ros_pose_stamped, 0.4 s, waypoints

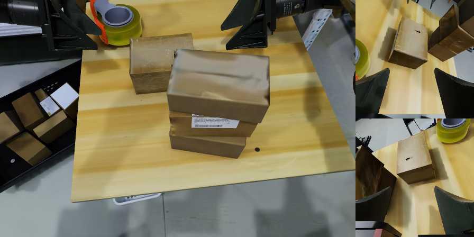R 460 -109 121, -9 97 -22, 94 1 -33, 86. L 442 179 136, 7 -97 -22, -88 -17 44, 87. Camera 53 -16 528, 44 3 -90, 2 -100 -3
right_pose: {position: {x: 0.4603, y: -0.1090, z: 0.1215}, orientation: {x: -0.617, y: -0.479, z: -0.335, w: 0.526}}
right_gripper: {position: 0.0861}
left_pose: {position: {x: 0.4424, y: 0.1787, z: 0.1356}, orientation: {x: 0.682, y: -0.382, z: 0.345, w: 0.519}}
left_gripper: {position: 0.0866}

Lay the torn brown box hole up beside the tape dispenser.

right_pose: {position: {x: 0.4601, y: -0.1092, z: 0.1240}, orientation: {x: -0.613, y: -0.481, z: -0.341, w: 0.525}}
right_gripper: {position: 0.0870}
left_pose: {position: {x: 0.4389, y: 0.1788, z: 0.1296}, orientation: {x: 0.682, y: -0.381, z: 0.339, w: 0.524}}
left_gripper: {position: 0.0870}
